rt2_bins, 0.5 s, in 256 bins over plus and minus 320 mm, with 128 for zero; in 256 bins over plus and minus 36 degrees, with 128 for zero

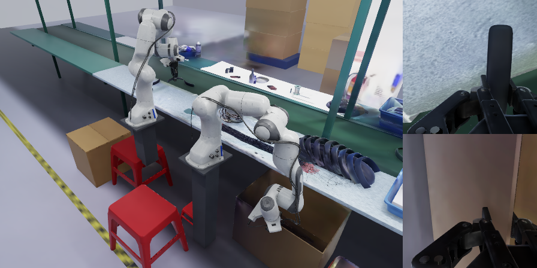R 103 -726 398, 47 0 -88, 88 -1 47, 23. L 468 541 831, 1 0 -100, 40 91 0, 23. Camera -917 -1127 1675, 60 59 -54, 70 -71 0

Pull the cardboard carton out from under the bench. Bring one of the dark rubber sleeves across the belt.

0 122 128 128 128 128 129 254 132 102 129 128 127 147 254
